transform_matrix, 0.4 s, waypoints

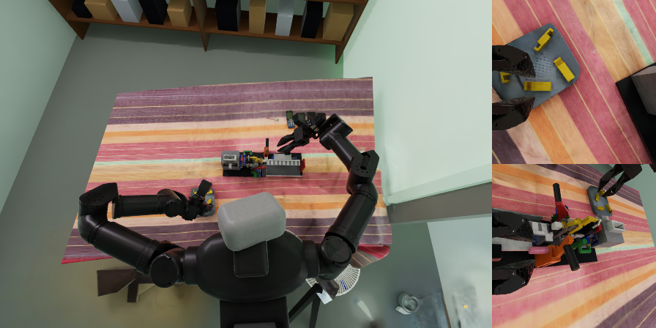R 502 -177 131, -13 72 -68, 96 -6 -26, 28. L 244 209 62, 21 -12 -97, -51 -86 -1, 29. Camera 66 0 1286, 30 0 -96, -5 -100 -2
right matrix: 0.227 0.965 -0.134 0.502 0.694 -0.064 0.718 -0.177 0.684 -0.256 -0.684 0.131; gripper: 0.028
left matrix: 0.834 -0.510 0.213 0.244 -0.495 -0.860 -0.120 0.209 0.244 -0.006 -0.970 0.062; gripper: 0.029

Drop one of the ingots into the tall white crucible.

right matrix: 0.228 0.965 -0.131 0.502 0.686 -0.063 0.725 -0.178 0.691 -0.255 -0.676 0.131; gripper: 0.029
left matrix: 0.836 -0.507 0.209 0.249 -0.489 -0.862 -0.132 0.208 0.247 0.008 -0.969 0.048; gripper: 0.030
